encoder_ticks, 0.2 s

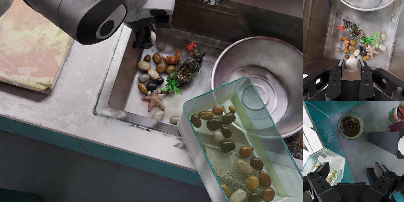R joints 0 -40 1 -154 0 114 45, 333 -306 500, -1 -1 -100, -100 0 1, 85. L joints -4 32 -8 -117 -7 160 11, 622 167 242, 16 -14 -98, -86 -51 -6, 29. Camera 297 -77 1031, 24 17 -96, 59 -81 0
2044,1597,2056,300,2043,3341,2562,85,2004,2417,1957,716,1971,3863,2172,29

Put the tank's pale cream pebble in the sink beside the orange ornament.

2044,1597,2056,300,2043,3341,2562,85,1962,2545,2009,845,2029,3862,2175,0
